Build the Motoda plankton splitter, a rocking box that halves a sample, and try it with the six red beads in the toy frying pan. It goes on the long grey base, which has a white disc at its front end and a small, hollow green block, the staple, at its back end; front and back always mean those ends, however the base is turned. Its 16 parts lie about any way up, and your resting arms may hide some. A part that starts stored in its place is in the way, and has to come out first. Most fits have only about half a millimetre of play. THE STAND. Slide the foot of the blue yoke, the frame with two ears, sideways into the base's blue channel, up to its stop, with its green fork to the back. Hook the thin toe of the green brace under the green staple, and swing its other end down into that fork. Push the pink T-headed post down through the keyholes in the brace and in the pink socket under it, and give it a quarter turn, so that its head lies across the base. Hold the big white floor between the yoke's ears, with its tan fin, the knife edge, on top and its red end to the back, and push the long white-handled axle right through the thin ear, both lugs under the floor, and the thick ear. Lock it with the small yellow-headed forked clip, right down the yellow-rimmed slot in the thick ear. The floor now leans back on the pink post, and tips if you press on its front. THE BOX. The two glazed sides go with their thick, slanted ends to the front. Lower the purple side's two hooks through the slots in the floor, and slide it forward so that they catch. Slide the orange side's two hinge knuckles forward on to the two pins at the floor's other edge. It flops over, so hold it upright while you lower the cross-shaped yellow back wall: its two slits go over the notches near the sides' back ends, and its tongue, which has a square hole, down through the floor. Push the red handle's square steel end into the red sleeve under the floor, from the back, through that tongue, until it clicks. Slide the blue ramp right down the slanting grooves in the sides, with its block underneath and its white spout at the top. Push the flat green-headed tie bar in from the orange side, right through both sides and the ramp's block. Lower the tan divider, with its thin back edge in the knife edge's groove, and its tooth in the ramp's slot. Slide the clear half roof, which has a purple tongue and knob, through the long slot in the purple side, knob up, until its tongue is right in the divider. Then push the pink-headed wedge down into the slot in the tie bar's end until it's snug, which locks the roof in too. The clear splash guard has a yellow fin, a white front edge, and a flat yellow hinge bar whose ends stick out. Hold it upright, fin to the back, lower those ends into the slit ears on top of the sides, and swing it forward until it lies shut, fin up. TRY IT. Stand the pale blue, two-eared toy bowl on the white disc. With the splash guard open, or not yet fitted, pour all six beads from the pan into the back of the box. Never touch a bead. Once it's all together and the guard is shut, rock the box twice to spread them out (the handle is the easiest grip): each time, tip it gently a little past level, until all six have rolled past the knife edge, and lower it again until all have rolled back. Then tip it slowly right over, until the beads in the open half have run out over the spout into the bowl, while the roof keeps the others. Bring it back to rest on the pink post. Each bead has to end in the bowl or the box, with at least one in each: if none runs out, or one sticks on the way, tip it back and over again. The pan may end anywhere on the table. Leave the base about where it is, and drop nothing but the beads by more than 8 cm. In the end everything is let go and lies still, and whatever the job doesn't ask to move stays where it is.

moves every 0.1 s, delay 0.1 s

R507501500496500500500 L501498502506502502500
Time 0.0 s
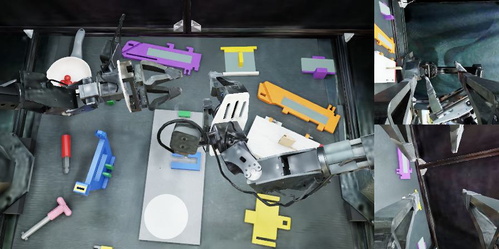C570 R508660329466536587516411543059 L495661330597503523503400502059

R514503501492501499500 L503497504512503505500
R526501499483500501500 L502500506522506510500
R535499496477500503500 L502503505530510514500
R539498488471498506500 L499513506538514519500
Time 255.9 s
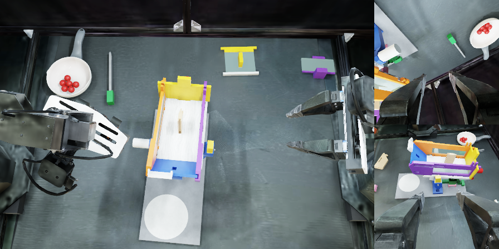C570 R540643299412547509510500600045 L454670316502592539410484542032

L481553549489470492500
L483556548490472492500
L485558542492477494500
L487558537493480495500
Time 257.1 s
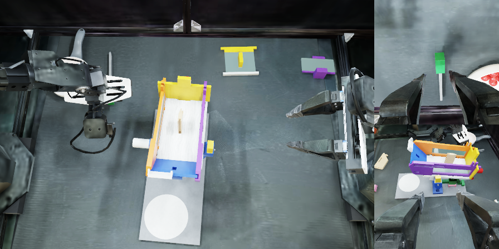C570 R540643299412547509510500600045 L447707345501597525400502494032

L496505500
L495505500
L496503500
L498502500
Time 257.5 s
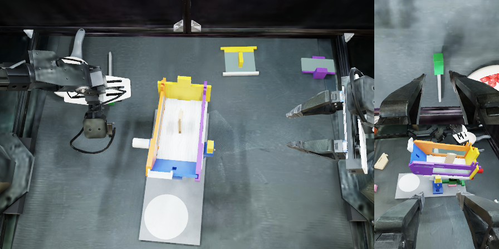C570 R540643299412547509510500600045 L446708345500597524400502493032

hold
hold
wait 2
L500506502
L499512503
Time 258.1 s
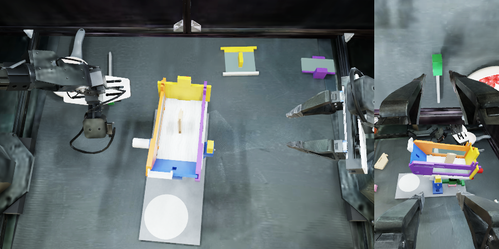C570 R540643299412547509510500600045 L445709345500597524400502492032

L499516504
L499517504500500501500
L500516504
L500515503
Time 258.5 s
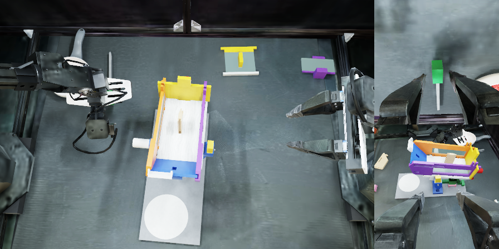C570 R540643299412547509510500600045 L445714346499597523400501491032

L500509502
L500504501
hold
hold
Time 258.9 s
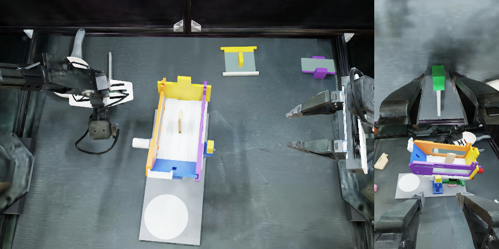C570 R540643299412547509510500600045 L445717347499597523400501491032

hold
L500500500500500500468
L500500500500500500468
L500500500500500500482
L500500500500500500486
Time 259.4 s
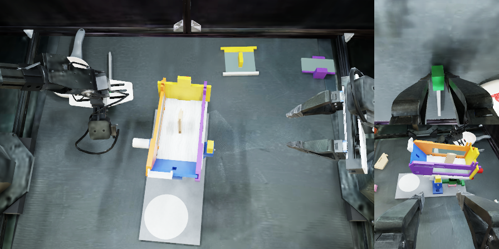C570 R540643299412547509510500600045 L445717347499597523400501491016

L500500500500500500486
L500500500500500500486
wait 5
L505495501500501498490
L510490503501501497490
L510482504501501497490
L508474503501501497490
L506479500501502498490
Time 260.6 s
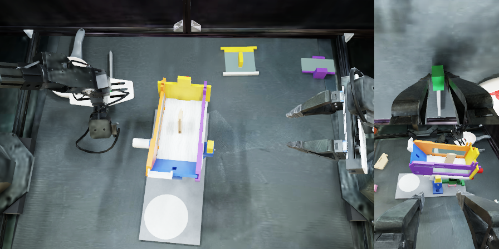C570 R540643299412547509510500600045 L446715347499597523400501492016

L506487498
L505483493503505501490
L503475489505507502490
L501480490504506502490
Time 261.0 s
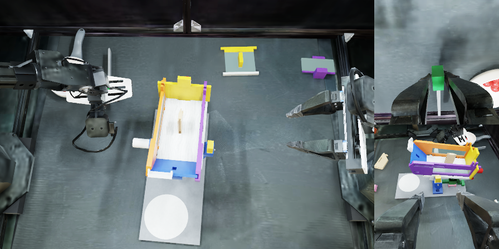C570 R540643299412547509510500600045 L446711346499597524400500494016

L499491493502503502490
L493483484508509507490
L491468472514517512490
L491457460519525517490
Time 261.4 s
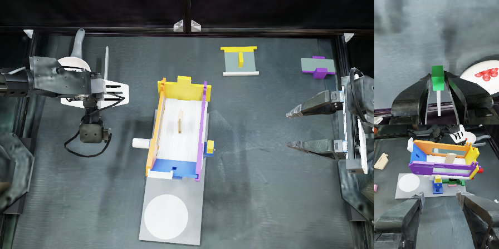C570 R540643299412547509510500600045 L444705342494595531400493501016

L488454458522528519490
L486456459524530521490
L485458461525530522490
L486463462526531524490
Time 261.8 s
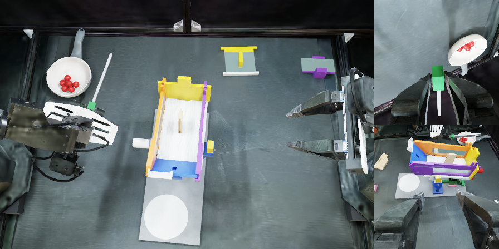C570 R540643299412547509510500600045 L439691327488581557410467529016

L487467463527532525490
L490470462528534526490
L492472462530535527490
L495478463530535526490
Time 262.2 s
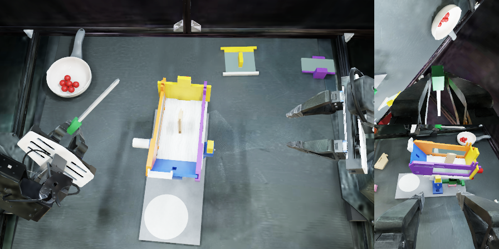C570 R540643299412547509510500600045 L435680313495556583440432542016

L499482465529534525490
L503487467527531524490
L506491469525529522490
L509494474521523518490
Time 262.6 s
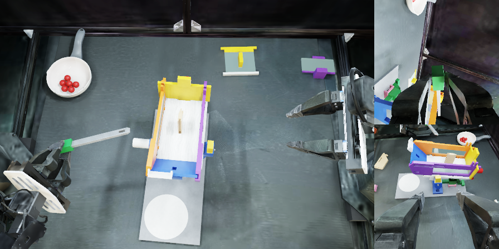C570 R540643299412547509510500600045 L434674301519529594480408532015

L511495477518520515490
L514498487511512510490
L516500495506505505490
L512500499503502503490
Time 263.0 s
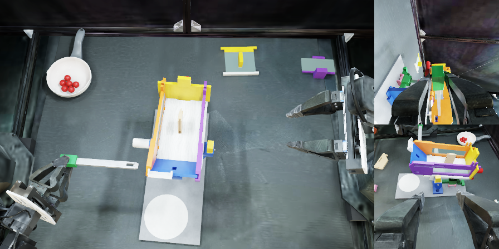C570 R540643299412547509510500600045 L438674294535517592500402519015

L507499500
L504498499
L503498498
L502498499
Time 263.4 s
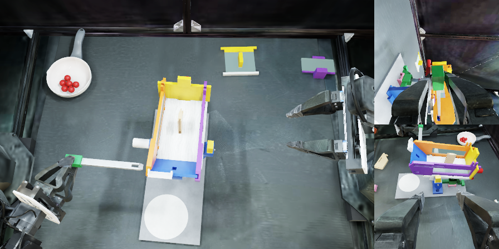C570 R540643299412547509510500600045 L440674294535517592501402518016

L501498499
L501498500
hold
hold
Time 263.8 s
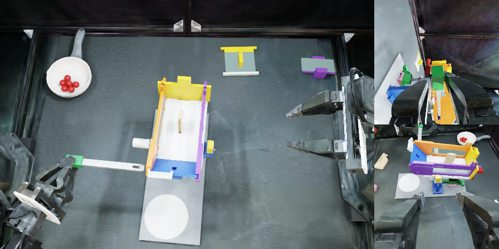C570 R540643299412547509510500600045 L441674294535516592502401517015

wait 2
L502500498
L505500496
L505501496
L502501498
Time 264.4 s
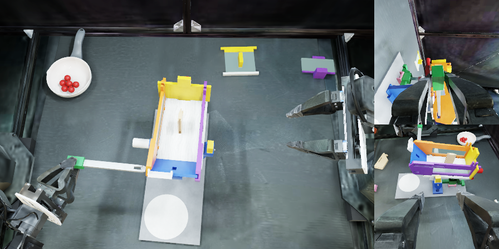C570 R540643299412547509510500600045 L442674293535516592502401517015

hold
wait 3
L503500499
L506500499
L510500500
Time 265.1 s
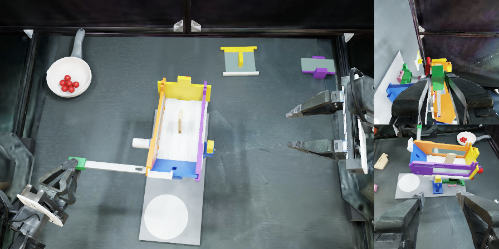C570 R540643299412547509510500600045 L442674293535516592502401516015

L512501500
L513501499
L515500499
L510500499
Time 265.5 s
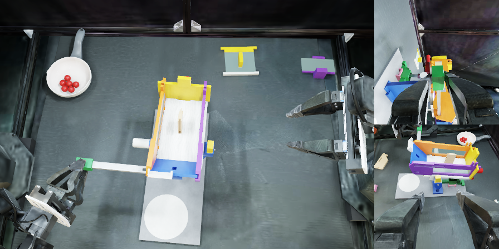C570 R540643299412547509510500600045 L446674293535516592502401516015

L505499500
hold
hold
hold
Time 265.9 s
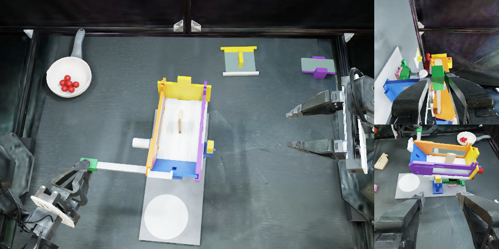C570 R540643299412547509510500600045 L448674293535516592502401516015

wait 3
L506500499500499500508
L511500499
L513501499
L512500499
L514500499
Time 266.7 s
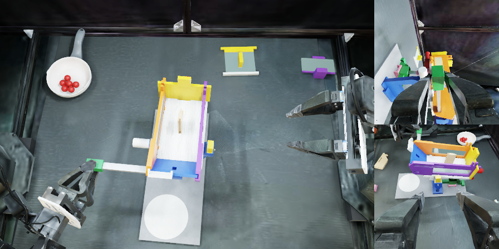C570 R540643299412547509510500600045 L452674292534516592502401517016

L517500499
L519500499
L518500499
L512500499
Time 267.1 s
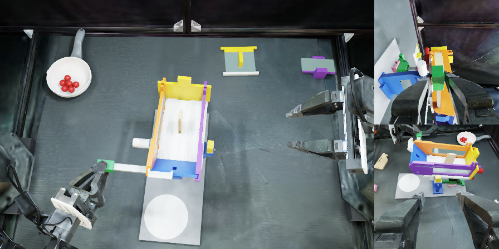C570 R540643299412547509510500600045 L457674292534516593502401516016

L505500500
hold
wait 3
L506500499
L513500499
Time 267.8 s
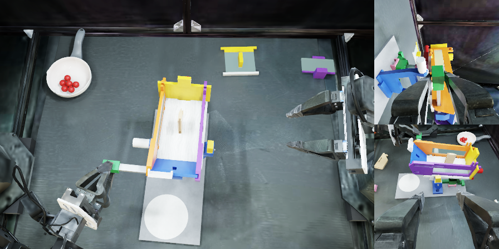C570 R540643299412547509510500600045 L460674292534516593502401516016

L516500499
L517500498
L515500499
L512499499
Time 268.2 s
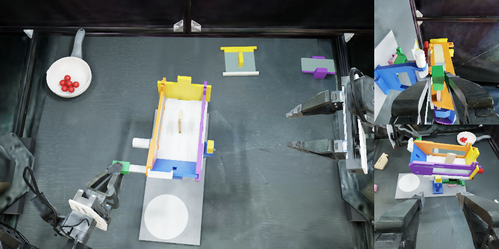C570 R540643299412547509510500600045 L465674291534516593502401516016

L512499499
L512500499
L513500499
L514500498
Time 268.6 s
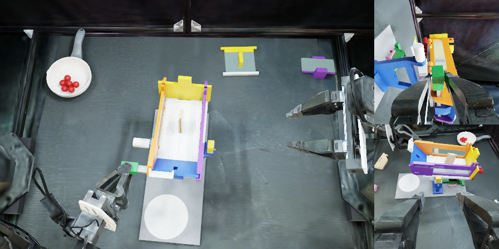C570 R540643299412547509510500600045 L469674291534516593502401516016

L514500498
L514500498
L510500498
L506499499
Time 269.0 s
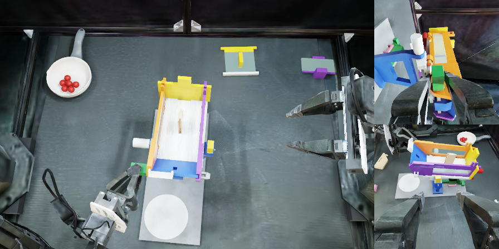C570 R540643299412547509510500600045 L474674290534516593502401516016

L503500499
L502500499
L500499500
L498499501500499500500
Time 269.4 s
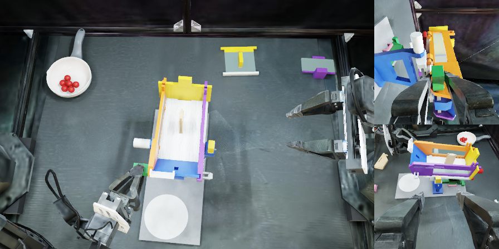C570 R540643299412547509510500600045 L475674290534516593502401516016

L498500501
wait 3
L499500500500500500518
L499500500500500500518
L499500500500500500511
hold
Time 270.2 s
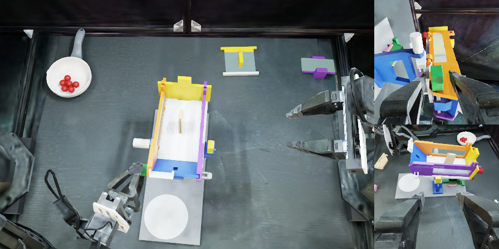C570 R540643299412547509510500600045 L474674290534516593502401516032

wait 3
L498500497
L497499493500501500500
L495499486
L493497479
L493494479498502500500
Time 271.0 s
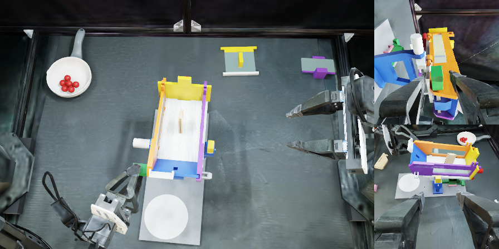C570 R540643299412547509510500600045 L473673289533516593502401516033

L493491482497502500500
L484495492494502504500
L476498501491503507500
L462505502483505511500
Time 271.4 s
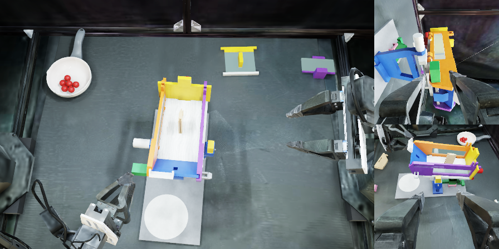C570 R540643299412547509510500600045 L469672285534521592505402520033

L452509500476506513500
L443516488467508514526
L439523478462508515526
L445532460459508514515
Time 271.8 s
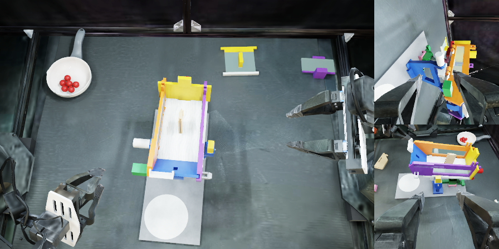C570 R540643299412547509510500600045 L452675284534553578521415549050

L453537447458508513500
L466543436460507512500
L477545431462505510500
L492544430466502507500
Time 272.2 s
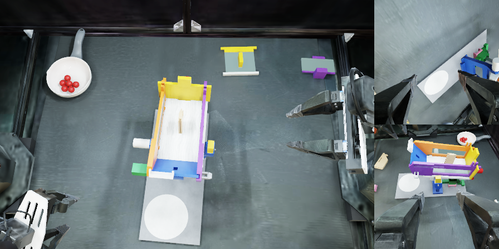C570 R540643299412547509510500600045 L438688266529587539536452580058

L503542432468500505500
L509536438472499504500
L511530444476498502500
L507523454483499501500
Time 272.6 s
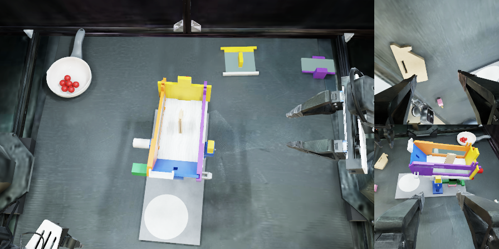C570 R540643299412547509510500600045 L438701243524597504539487591058

L502517459487501501500
L503514476492499500500
L507513491496498500500
L506509498
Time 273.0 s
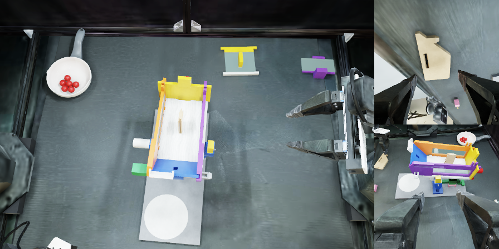C570 R540643299412547509510500600045 L440707233523597491539499592058

L503505499
L501503499
L501503499
L500503498
L500503498
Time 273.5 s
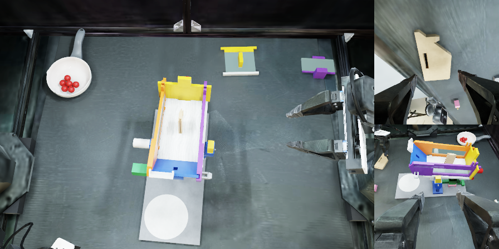C570 R540643299412547509510500600045 L441708233524597491538499592058

hold
hold
hold
hold
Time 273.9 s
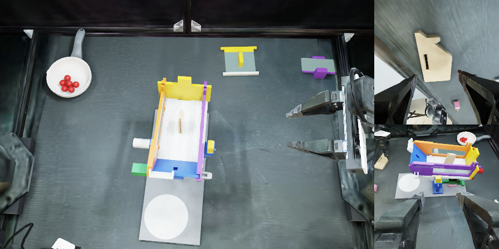C570 R540643299412547509510500600045 L441709233523597491538500593058

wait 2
L502507499
L503514499
L504517499
L503519500501499500500
L501513502
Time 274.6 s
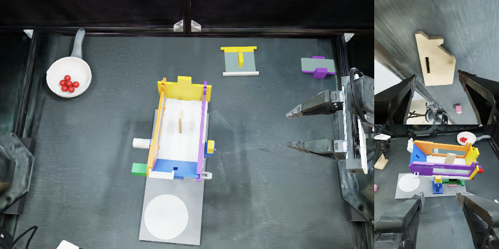C570 R540643299412547509510500600045 L442713232524597490537500593058

L499507502
L498503502
L498502502
L498501502
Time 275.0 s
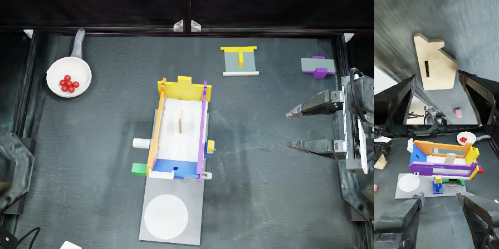C570 R540643299412547509510500600045 L443715232524597491536500593058

L498501502
L498501502
L498501502
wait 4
L500502499
L501504499
L502506499
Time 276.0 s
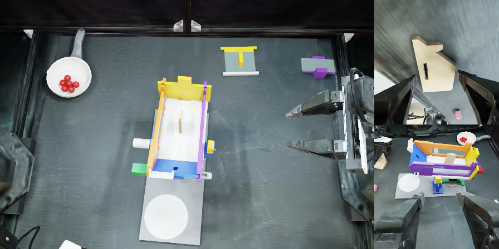C570 R540643299412547509510500600045 L442716232524597491536499593058

L502506499
L501505499
L501503499
hold
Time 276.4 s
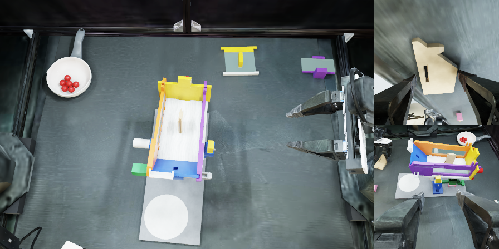C570 R540643299412547509510500600045 L442717232524597491536499593058

hold
hold
L501501500500500500460
L500501500500500500460
L500500500500500500460
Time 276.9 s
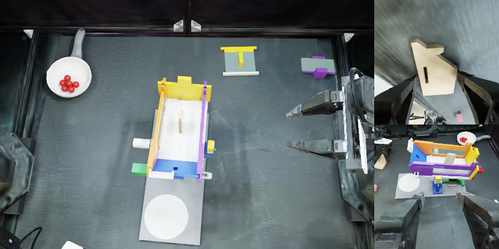C570 R540643299412547509510500600045 L442718232524597491536499593053

L501500500500500500460
L500500500500500500460
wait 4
L504495496499500499490
L507489492497501498490
L507481492497501498490
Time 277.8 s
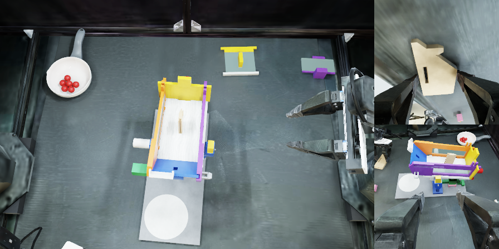C570 R540643299412547509510500600045 L443718232524597491537500593053

L506474494
L498482497499500500490
L492493499500500501490
L490488500
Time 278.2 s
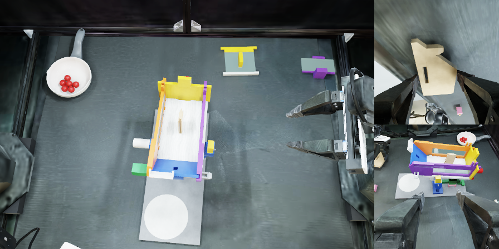C570 R540643299412547509510500600045 L443714231523597491536500593053

L488478501499500499490
L484462509498496497490
L481453516497492496490
L480444526495487494490
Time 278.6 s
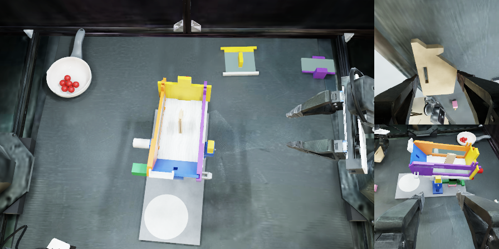C570 R540643299412547509510500600045 L439705234525596491532501595053

L479438532494484493490
R495498503498502498500 L482436538494481492490
R490496505495503497500 L484436540493479491490
R476489510486507496500 L491433543491475490490
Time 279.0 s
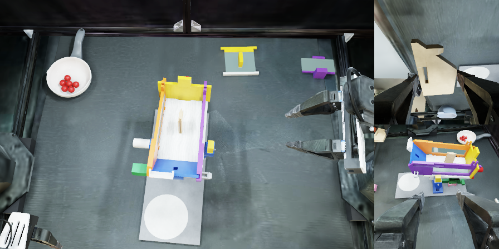C570 R539644299413549508511502599045 L432684245535593490511506599053

R466482514479511496500 L497430545490472489490
R454476518472514495480 L502430547489470488490
R447473519469515494480 L503433549489469488490
R441471521467516494488 L506438553489467488490
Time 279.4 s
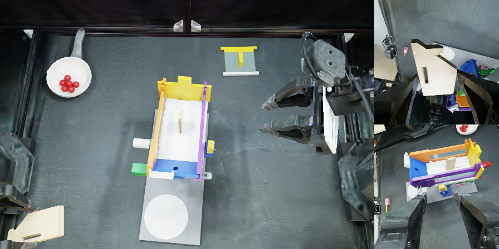C570 R526639304418557506525527593032 L430661262549587494478519596053

R439471522466516494500 L509440555489466487490
R439472521467516494500 L515444558489463486490
R440473521468516494500 L519446559489461486490
R442475518470514494500 L529454560488460485490
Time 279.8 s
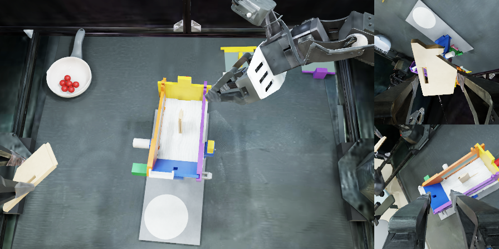C570 R504632312424565497547558566025 L434642282561579507445537575053

R444476516472513495500 L537461559488459485490
R448480514475512496500 L545473555488460485490
R451481512478511497500 L548482550489463486490
R457486506484508499500 L545497539492471489490
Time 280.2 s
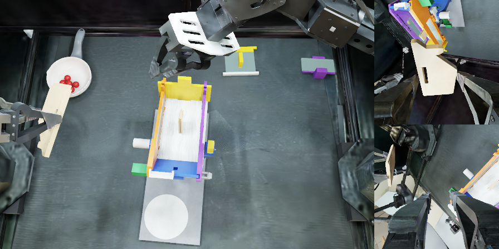C570 R483628318428568486562571532025 L446631302565571528424557533053

R463491503488505500500 L540507530494478491490
R473494500494504501500 L528514518497487495490
R480494497498503503500 L519518510499493498490
R490490495500501503500 L510512505500497499490
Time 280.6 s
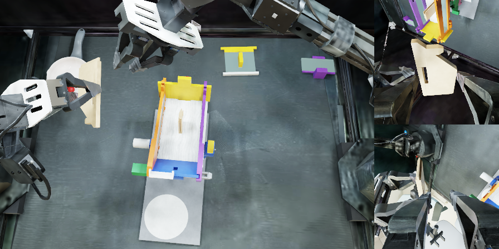C570 R470631321429569483567573516025 L457634312562568539424564509053

R497486493501499504500 L505505502
R502484494502499503500 L503500502
R503484494501499503500 L502500501
R503484494501499503500 L502499501
